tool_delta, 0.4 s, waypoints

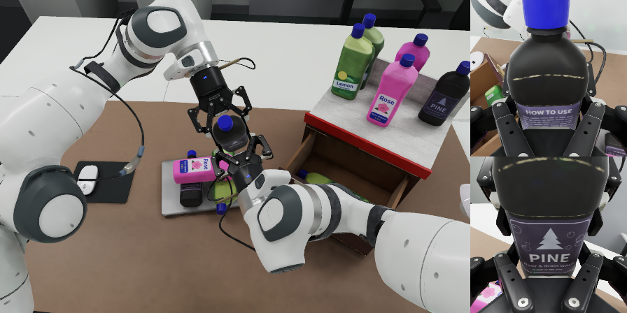R -13 611 524, -31 -2 95, 92 -27 29, 72. L -11 575 488, 40 60 -69, -92 28 -29, 74. Camera 924, -1 80 60, 100 1 0

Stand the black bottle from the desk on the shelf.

R497499501503501499480 L500499495499500501514
